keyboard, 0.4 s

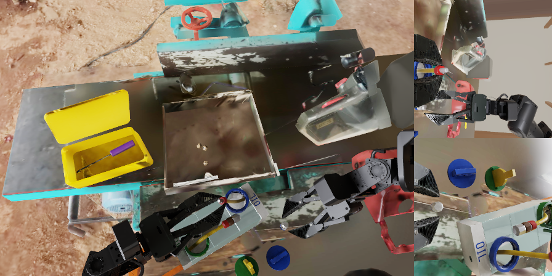R 191 728 174, -55 82 -18, -31 0 95, 31. L 26 630 191, 86 6 51, 51 0 -86, 15. Camera 757, 0 88 48, 100 0 0

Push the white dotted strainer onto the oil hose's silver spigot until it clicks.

R> a1 f3 L> x15
